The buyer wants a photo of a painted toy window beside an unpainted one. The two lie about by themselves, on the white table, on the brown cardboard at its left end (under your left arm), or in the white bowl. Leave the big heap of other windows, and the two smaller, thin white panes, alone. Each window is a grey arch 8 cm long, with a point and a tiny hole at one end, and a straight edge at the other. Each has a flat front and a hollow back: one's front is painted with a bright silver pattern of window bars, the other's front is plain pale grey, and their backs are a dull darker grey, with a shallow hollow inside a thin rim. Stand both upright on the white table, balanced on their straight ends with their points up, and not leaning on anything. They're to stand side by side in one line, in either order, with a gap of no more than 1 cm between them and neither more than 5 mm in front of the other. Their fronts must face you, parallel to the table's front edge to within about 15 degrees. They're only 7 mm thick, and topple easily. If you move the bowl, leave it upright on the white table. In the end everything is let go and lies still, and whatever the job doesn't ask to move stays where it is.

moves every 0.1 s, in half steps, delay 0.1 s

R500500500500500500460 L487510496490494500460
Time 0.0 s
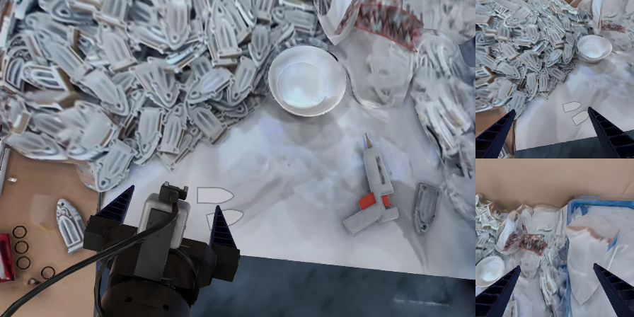C575 R620640315496558581600502503104e618635210 L505671277519558579597499477104e481609161

R500500500500500500460 L477518494482488499460
R500500500500500500460e539494493 L469520497477484498460
R500500500500500500460e551492492 L465524494473482496477e483528531
R500502498500498498472 L461522494471482497490e470530539
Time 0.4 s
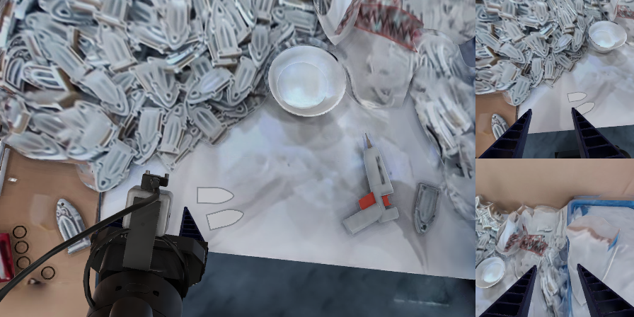C575 R620639315496558581600502503042e623635209 L499677275512572569599494489049e482613165

R498500500500500500488 L461524494472484501500
Re552488494 L463522498473482498500
Re561484492 L465524496473480496500e465530556
L461526496471482499500e457526562
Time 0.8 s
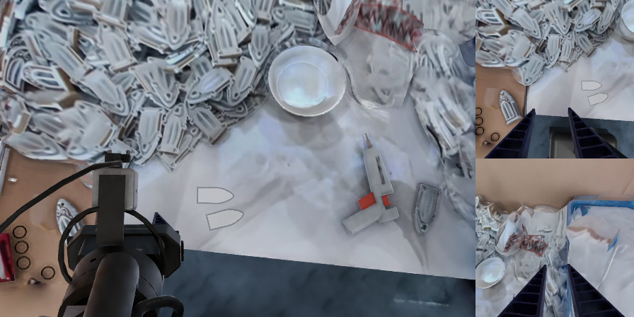C575 R620639315496558581600502503031e627634209 L492682273506584554600491503048e478619173

L461526494472484501500
L461524494471482499500
Re542486495 L462526492471482497500
Re542486495 L459526497471482499500
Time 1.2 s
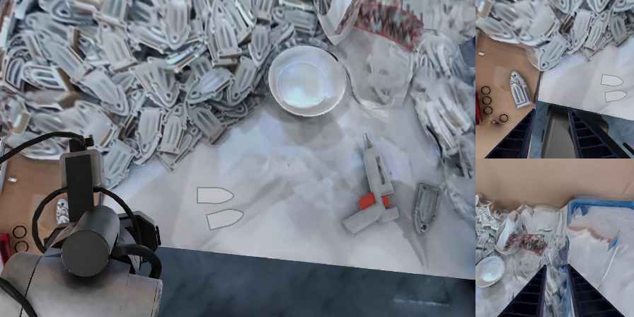C575 R620639315496558581600502503031e630633208 L484688270501595532598492519048e471625187

L461526494471482499500
L476516500484488501500e474500537
L482514499488490500500e473494531
L483516493484492499500
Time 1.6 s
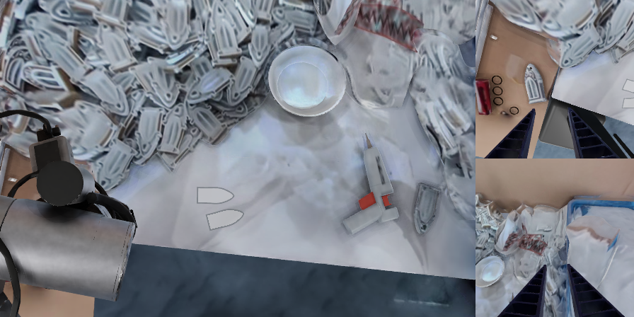C575 R620639315496558581600501503031e633632208 L478692269499598518595495530048e468627196

L479514495484490499500
Re516494497 L484510499488492500500
Re516494497 L486508498492494499500e473488521
L488508498492494499500e468484517
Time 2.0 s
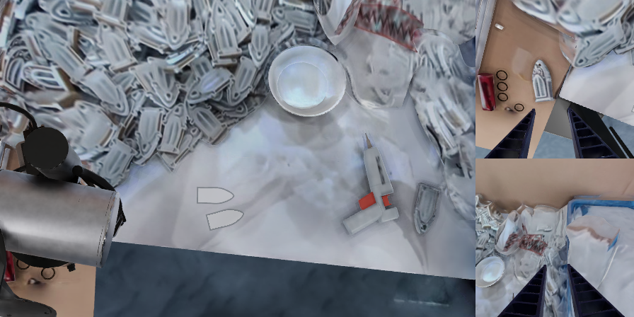C575 R620639315496558581600502503031e635631208 L475695268500600508593498536048e466627202

L487508496492496501500
L493506497494496499500
L491506497494496499500
L490506500494496499500e473484519
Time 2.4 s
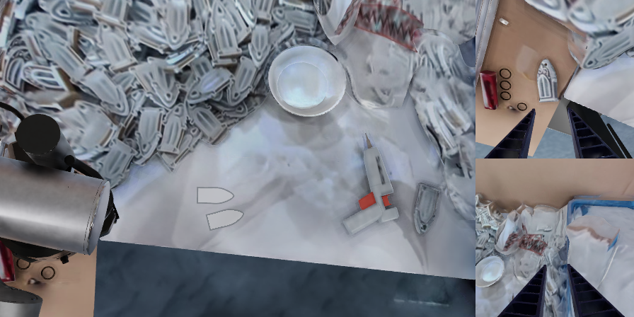C575 R620640315496558581600502503031e636631208 L473697267500600502592499539048e461625205

L494504499494496499500e466478518
L496502499
hold
hold
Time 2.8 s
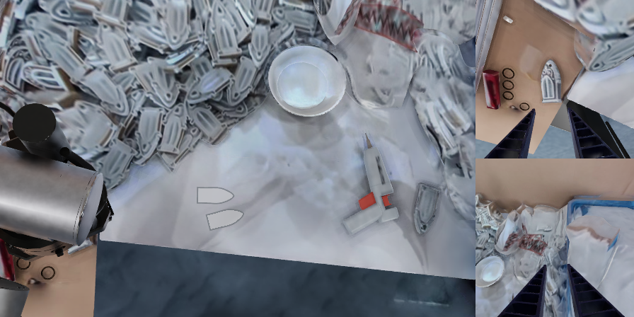C575 R620640315496558581600502503031e636631208 L472697267500600500591500541048e458623207

hold
L498504500
L498508500
L498510500
L498512500e483488505
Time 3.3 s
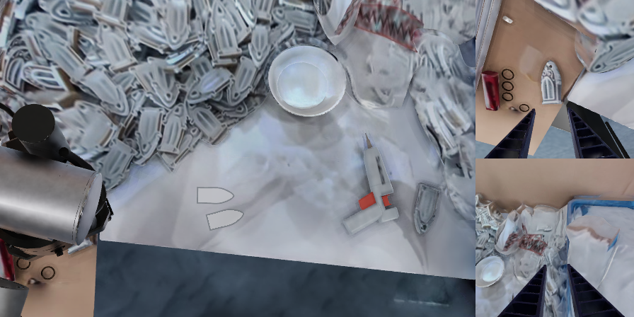C575 R620640315496558581600502503031e636631208 L472698267500600500591500541048e458623208

L498512502e481484505
L496510499
L498508500
L498510500
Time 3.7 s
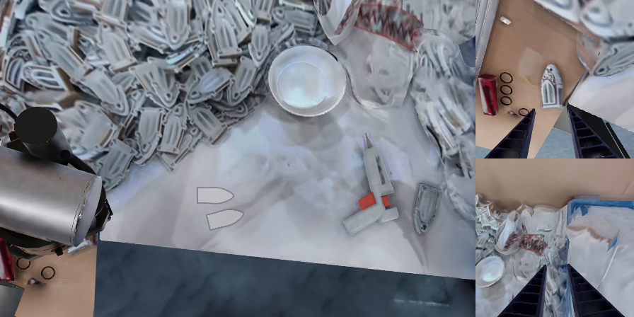C575 R620640315496558581600502503031e636631208 L471700268500600500591500541048e455621209

L498512500
L500512500e492494503
L500510500e490492504
L498508500
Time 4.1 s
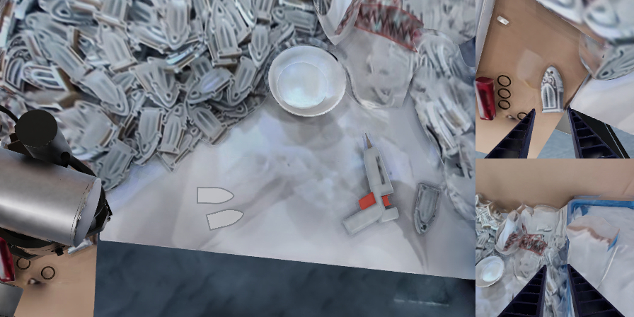C575 R620640315496558581600502503031e636631208 L471703268500600500591500541048e455621209

L500510500
L500510500
L502508500
L502506500
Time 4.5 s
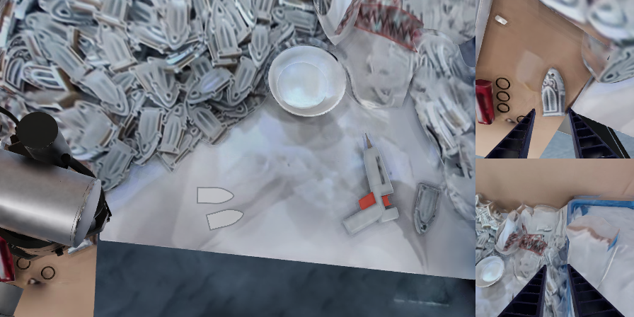C575 R620640315496558581600502503031e636631208 L471704268500600499591500541048e455621209

L500508500
L500508500
L500506500
L502506500
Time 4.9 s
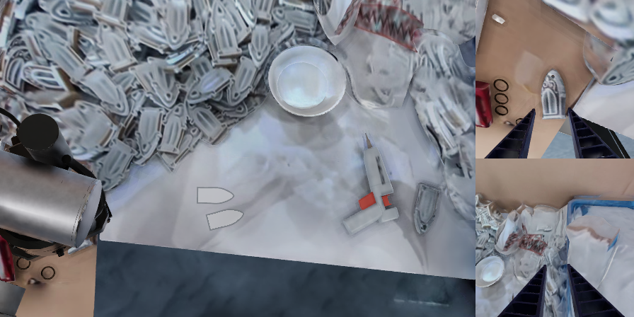C575 R620640315496558581600502503031e636631208 L471706268500600499591500541048e455621209

L502508500
L502508500
L500506502
L500506502
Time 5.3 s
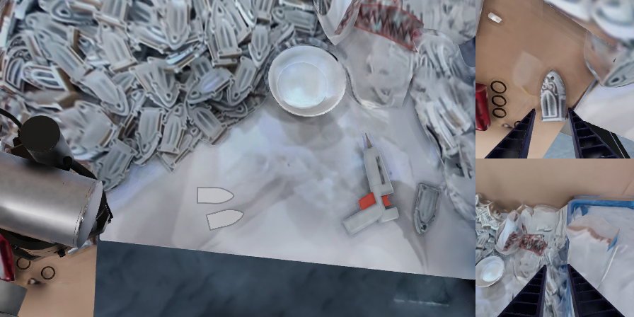C575 R620640315496558581600502503031e636631208 L471707268500600499591500541048e456622209

L500500500
hold
L500498500
hold
L500500500500500500475
L500498498500500500475
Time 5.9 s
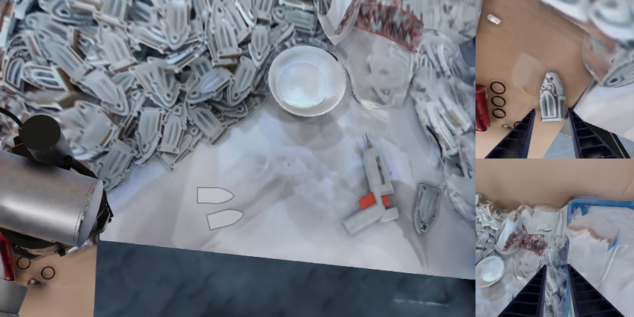C575 R620640315496558581600502503031e636631208 L471707268500600500591500541042e456622209

L500498498500500500487
L498500500500500500491
L498500500500500500491
L500500500500500500491
